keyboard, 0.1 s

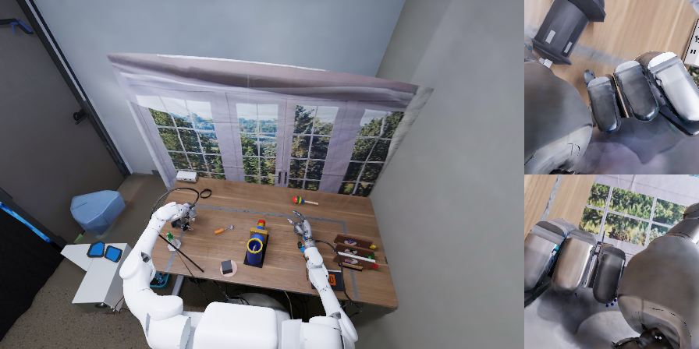R 204 1118 726, -87 -10 49, -40 -45 -80, 95, tips -59 -116 225, -58 -230 224, -17 -148 123, 4 -150 118, 19 -160 112. L -434 1206 741, -61 79 3, 31 21 93, 69, tips -77 120 226, -79 203 225, -34 144 124, -13 145 122, 3 152 113. Camera 1280, 3 72 69, 100 -4 0

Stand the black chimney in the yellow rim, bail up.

L> a7 f9 w1 z3
